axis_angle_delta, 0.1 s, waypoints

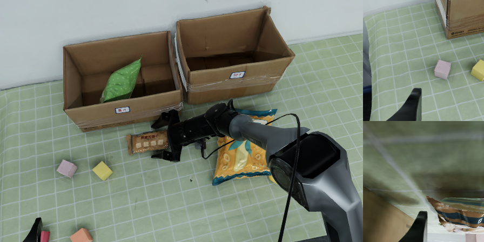R 416 28 22, 13 74 -66, -99 12 -6, 84. L 209 286 268, 80 -4 -60, -14 -98 -11, 89. Camera 135 4 755, 41 -7 -91, -16 -99 0

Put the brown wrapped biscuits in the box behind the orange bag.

right position: 0.4 -0.2 0.0; rotation: -0.07 -0.97 -0.25 1.5; gripper: 8.2
left position: -0.1 0.0 0.1; rotation: 0.22 0.72 -0.66 0.7; gripper: 9.0
